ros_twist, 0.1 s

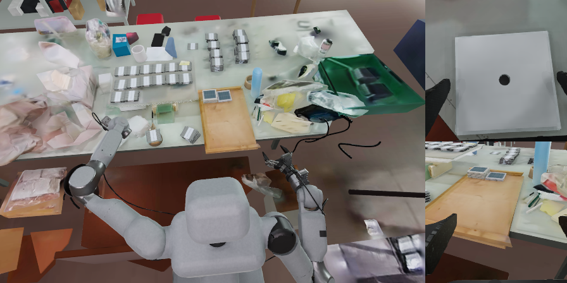R 421 -317 183, 92 29 -25, 30 -95 1, 100. L 657 545 22, 31 39 -87, 78 -63 0, 100. Camera -122 16 1236, 50 -3 -86, -8 -100 -1

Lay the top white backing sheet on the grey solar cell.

right_twist: {linear: {x: 0.000, y: 0.000, z: 0.000}, angular: {x: 0.00, y: 0.00, z: 0.00}}
right_gripper: {position: 0.100}
left_twist: {linear: {x: 0.000, y: 0.010, z: -0.019}, angular: {x: 0.08, y: 0.01, z: -0.06}}
left_gripper: {position: 0.100}
